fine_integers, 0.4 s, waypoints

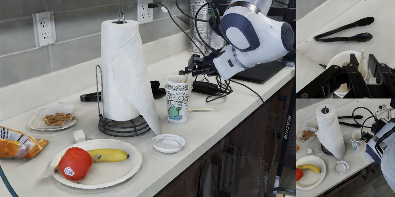R 396 -437 160, 79 -42 -45, -60 -68 -42, 28. Camera 113 639 499, 35 -87 -36, -93 -37 0
39584,-43737,15967,23591,-12535,16489,2778

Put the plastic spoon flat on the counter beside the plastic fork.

40674,-44886,15407,23500,-12665,16575,2797
